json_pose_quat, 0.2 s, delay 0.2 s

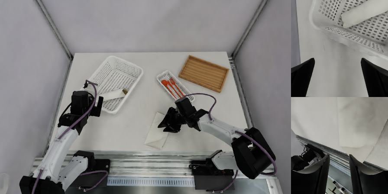R 190 -65 83, 20 59 -78, -30 -72 -62, 35. L 273 318 167, 75 14 -64, -7 -95 -30, 85. Camera -129 -3 983, 48 3 -87, 2 -100 -3
{"right": {"position": [0.190, -0.065, 0.083], "rotation": [0.328, -0.927, 0.177, -0.044], "gripper": 0.035}, "left": {"position": [0.273, 0.318, 0.167], "rotation": [0.122, -0.901, 0.095, -0.405], "gripper": 0.085}}

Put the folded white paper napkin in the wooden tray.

{"right": {"position": [0.188, -0.074, 0.070], "rotation": [0.226, -0.957, 0.181, -0.030], "gripper": 0.036}}
